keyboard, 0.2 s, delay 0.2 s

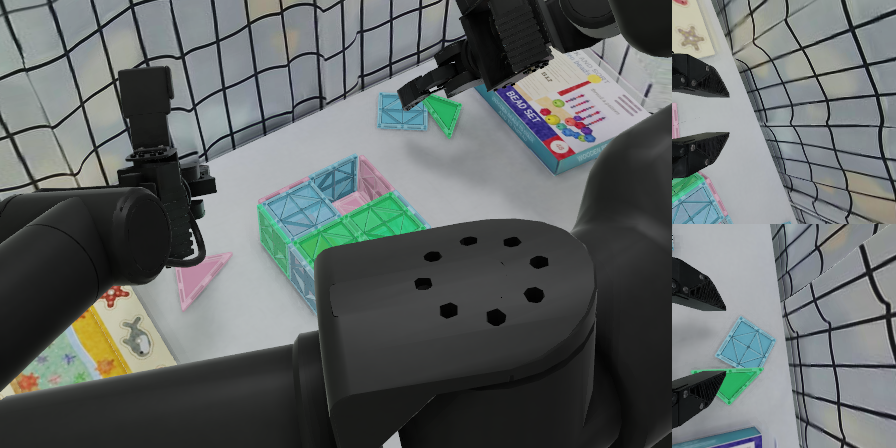R 131 786 887, -33 82 47, 88 8 48, 65. L -188 712 657, -12 64 76, 99 0 16, 40. Camera 872, 0 77 64, 100 0 0

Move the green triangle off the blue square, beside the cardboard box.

R> d8 f5 w14 j1 L> x1
